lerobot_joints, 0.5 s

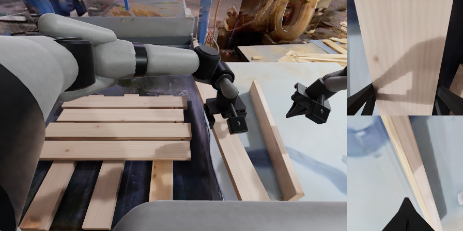R joints -64 66 -64 -75 -31 -62 -38, 463 -320 105, 8 31 -95, 44 84 31, 0. L joints -72 15 -77 -88 -19 -17 -72, 440 -97 82, -1 -6 -100, -13 99 -6, 67. Torso joints 709. Base. Camera 64 60 505, 70 0 -71, 0 -100 0
{"right_j1.pos": -63.9, "right_j2.pos": 66.4, "right_j3.pos": -64.3, "right_j4.pos": -75.5, "right_j5.pos": -31.4, "right_j6.pos": -62.0, "right_j7.pos": -37.5, "right_grip.pos": 0, "left_j1.pos": -72.4, "left_j2.pos": 15.2, "left_j3.pos": -76.7, "left_j4.pos": -88.0, "left_j5.pos": -19.4, "left_j6.pos": -17.2, "left_j7.pos": -71.9, "left_grip.pos": 75, "t1.pos": 708.9, "forward.pos": 0.0, "left.pos": 0.0, "turn_left.pos": 0.0}

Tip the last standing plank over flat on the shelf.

{"right_j1.pos": -62.7, "right_j2.pos": 62.9, "right_j3.pos": -64.8, "right_j4.pos": -75.8, "right_j5.pos": -31.0, "right_j6.pos": -60.7, "right_j7.pos": -38.3, "right_grip.pos": 0, "left_j1.pos": -75.2, "left_j2.pos": 28.6, "left_j3.pos": -81.9, "left_j4.pos": -101.7, "left_j5.pos": -16.2, "left_j6.pos": -7.1, "left_j7.pos": -68.1, "left_grip.pos": 29, "t1.pos": 708.9, "forward.pos": 0.0, "left.pos": 0.0, "turn_left.pos": 0.1}
